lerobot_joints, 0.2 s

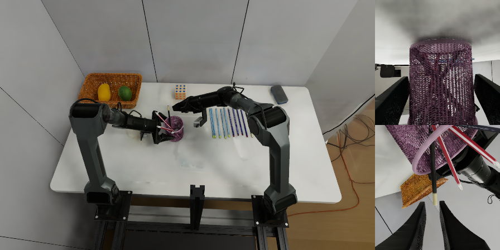R joints 27 120 -81 82 50 101, 383 68 144, 10 88 -46, -77 36 53, 18. L joints -1 120 -49 -86 58 -31, 326 99 53, 13 -86 -49, 99 16 -2, 84. Camera -191 -8 916, 53 3 -85, 3 -100 -1
{"right_j1.pos": 27.0, "right_j2.pos": 120.5, "right_j3.pos": -81.1, "right_j4.pos": 82.2, "right_j5.pos": 50.4, "right_j6.pos": 101.2, "right_grip.pos": 18, "left_j1.pos": -1.0, "left_j2.pos": 120.3, "left_j3.pos": -49.0, "left_j4.pos": -85.5, "left_j5.pos": 57.8, "left_j6.pos": -31.3, "left_grip.pos": 84}

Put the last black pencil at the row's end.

{"right_j1.pos": 27.3, "right_j2.pos": 120.6, "right_j3.pos": -81.3, "right_j4.pos": 82.3, "right_j5.pos": 50.4, "right_j6.pos": 101.2, "right_grip.pos": 18, "left_j1.pos": -1.0, "left_j2.pos": 120.3, "left_j3.pos": -49.0, "left_j4.pos": -85.5, "left_j5.pos": 57.8, "left_j6.pos": -31.3, "left_grip.pos": 78}
